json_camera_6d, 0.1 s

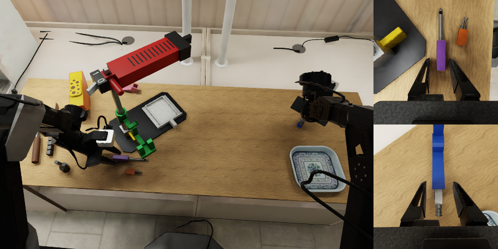R 402 -40 817, 39 -1 92, 79 52 -33, 42. L -223 104 784, 62 42 66, -3 85 -53, 31. Camera 774, 0 -53 -85
{"right": {"position": [0.402, -0.040, 0.817], "rotation": [0.479, -0.852, -0.213, 0.785, 0.524, -0.330], "gripper": 0.042}, "left": {"position": [-0.223, 0.104, 0.784], "rotation": [0.782, -0.311, -0.541, -0.025, 0.850, -0.525], "gripper": 0.031}}

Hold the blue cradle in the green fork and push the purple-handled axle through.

{"right": {"position": [0.402, -0.040, 0.818], "rotation": [0.479, -0.852, -0.213, 0.785, 0.524, -0.330], "gripper": 0.043}, "left": {"position": [-0.222, 0.106, 0.785], "rotation": [0.780, -0.314, -0.541, -0.026, 0.848, -0.530], "gripper": 0.032}}
